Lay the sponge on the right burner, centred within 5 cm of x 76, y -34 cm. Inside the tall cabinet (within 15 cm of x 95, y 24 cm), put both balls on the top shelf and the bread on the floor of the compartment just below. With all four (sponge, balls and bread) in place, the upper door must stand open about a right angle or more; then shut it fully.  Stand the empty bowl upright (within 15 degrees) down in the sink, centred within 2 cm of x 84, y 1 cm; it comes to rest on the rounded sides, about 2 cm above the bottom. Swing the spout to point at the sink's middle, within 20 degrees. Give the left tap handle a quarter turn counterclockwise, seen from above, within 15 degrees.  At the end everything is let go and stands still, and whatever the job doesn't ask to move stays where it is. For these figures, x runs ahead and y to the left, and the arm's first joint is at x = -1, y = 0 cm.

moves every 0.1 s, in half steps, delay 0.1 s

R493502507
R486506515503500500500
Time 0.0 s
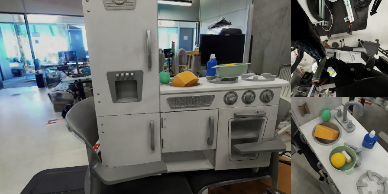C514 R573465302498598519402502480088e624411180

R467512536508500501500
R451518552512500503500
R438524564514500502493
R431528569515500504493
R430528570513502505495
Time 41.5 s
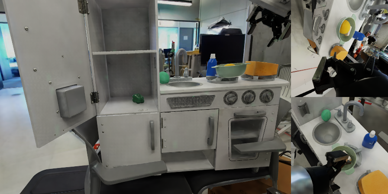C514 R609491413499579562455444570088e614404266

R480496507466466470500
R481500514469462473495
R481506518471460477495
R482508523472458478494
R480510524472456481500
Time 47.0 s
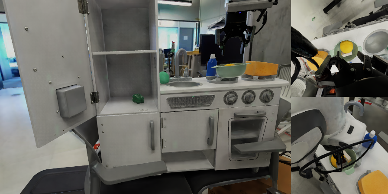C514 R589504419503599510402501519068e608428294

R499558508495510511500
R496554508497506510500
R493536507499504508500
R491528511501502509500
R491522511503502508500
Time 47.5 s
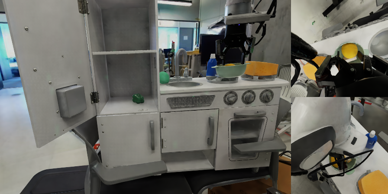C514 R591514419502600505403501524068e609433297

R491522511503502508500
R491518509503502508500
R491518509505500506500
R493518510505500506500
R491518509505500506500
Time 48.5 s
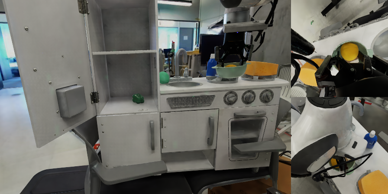C514 R590520420502600506403500524068e609436299

R494502502502500506500
R494500502502500506460
R494500502502500506460
R494500502502500506460
R494500502502500506460
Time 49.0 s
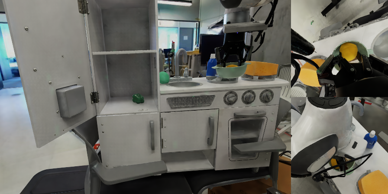C514 R590520420502600506403500524055e609436299

R494500502502500506460
R494500502503500505460
R496500501503500505460
hold
R499502496
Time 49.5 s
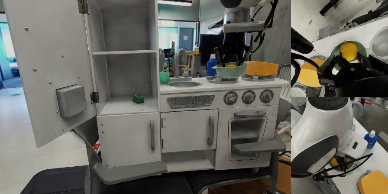C514 R589520421500600507403498525052e609436299

R501502494
R501502494
R501502494
R501502494
R501502494
R501502494
R503500493
R503498493
R503496493
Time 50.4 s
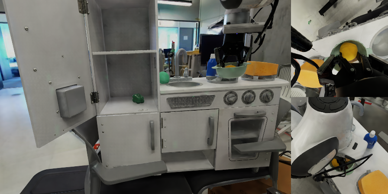C514 R589521421499600507403497525052e609436299

R501496492
R501496492
R501496492
R501496492
R501494492
R503496493
R501496494
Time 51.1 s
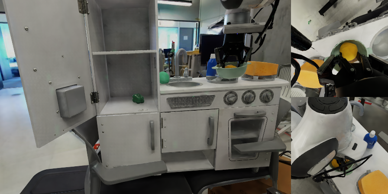C514 R589521421499600507403497525052e609435299

R500496497
R500496497
hold
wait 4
R499490498
R499484498
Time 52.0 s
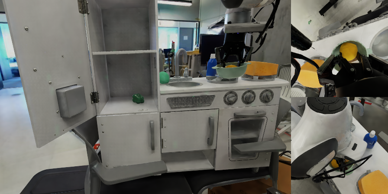C514 R590520421499600507403497524052e609435298

R499466498
R499450498
R500426497
R499408496
R495402496
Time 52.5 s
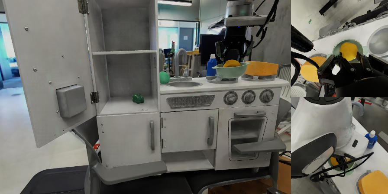C514 R590513421499600508403497524052e609432297

R487404495
R467426489504496499490
R451444483512494499490
R437466474516492498490
R431478466520490498490
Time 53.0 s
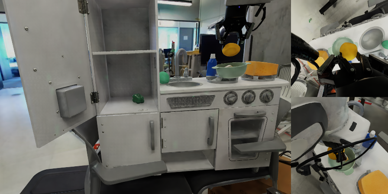C514 R586497420498599512403495522052e608427293

R425484458522490496490
R425486450525492497490
R423484447526492496490
R422482443528492495490
R441486452523494494490
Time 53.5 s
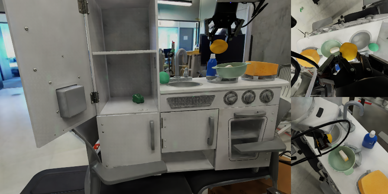C514 R571494415495596527401491513052e606416282

R438484451524494495490
R434482456526494496490
R432482460526494496490
R424482456528492497490
R419478455529492496490
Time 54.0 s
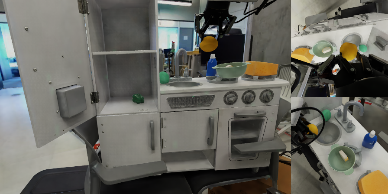C514 R558491408494591541401491506052e603408272

R417478456530490498490
R414476456530490498490
R414476459530490498490
R416476462530492498490
R412476467532490499490
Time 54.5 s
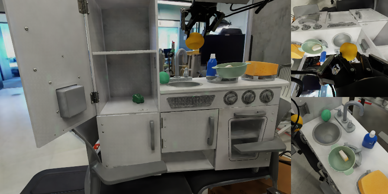C514 R542488400491582557400491496052e600404265

R407478470532490499490
R411480475530490501490
R407480480528488502490
R403480486527486503490
R410480491524484503490
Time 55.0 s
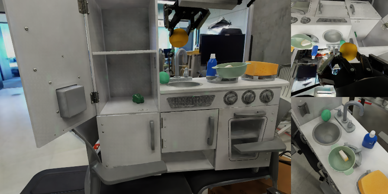C514 R526485393486570570401493487052e596403261

R403482498524484503490
R397482507525482504490
R394482514525482504490
R386488520525480504490
R380490525527480503490
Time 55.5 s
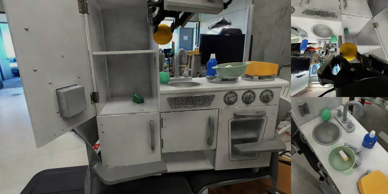C514 R512482389477560577403495476052e592404260

R381492526525480504490
R377492531526480506490
R375492535528478505490
R388492536525480504490
R389496550521482505490
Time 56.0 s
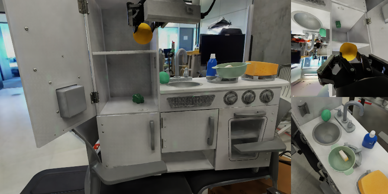C514 R495481389468549581407498464052e586408265

R389496562516486506490
R408498556512490503490
R414504572508492504490
R420506584507494503490
R430506577506494501490
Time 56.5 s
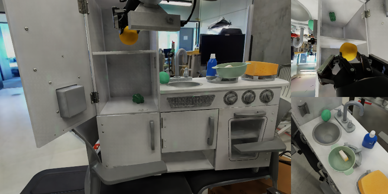C514 R484480396463543583408499460052e580415271

R430508587506494501490
R430510595504492502490
R436508583504492502490
R436512585504492502490
R437512584504494502490
